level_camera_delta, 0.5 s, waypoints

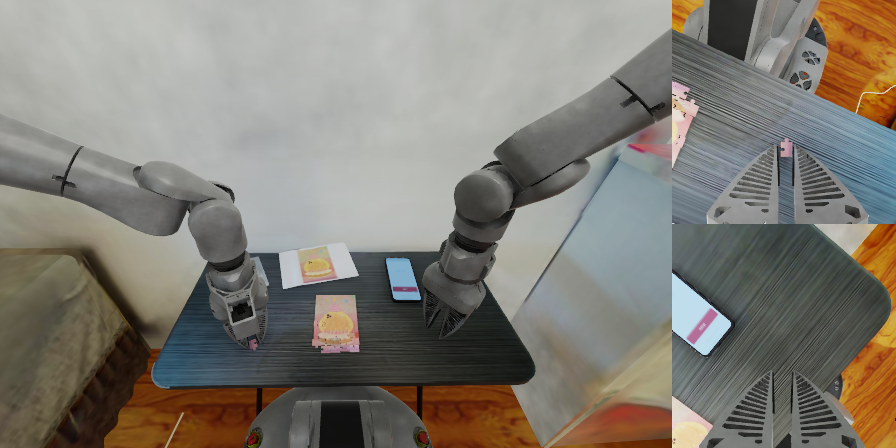R 223 517 336, 0 100 0, 65 0 -76, 23. L -175 559 330, 0 100 1, -90 0 -43, 19. Base. Camera 575, 1 59 81, 100 -1 0

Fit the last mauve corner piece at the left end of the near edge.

R500500500500500500501 L500502499500501500493 B500500500
